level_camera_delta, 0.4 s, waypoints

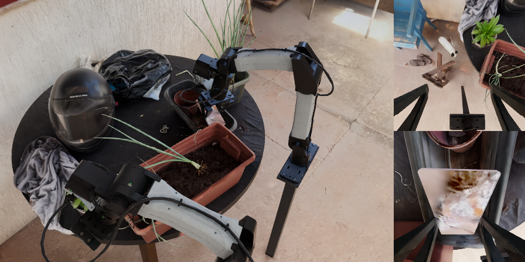R 53 961 986, -19 98 3, 82 14 55, 66. L -224 780 443, -40 88 25, 53 1 85, 98. Camera 1090, 0 73 68, 100 0 0

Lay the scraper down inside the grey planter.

R495550499498496486497 L500500500500500500500
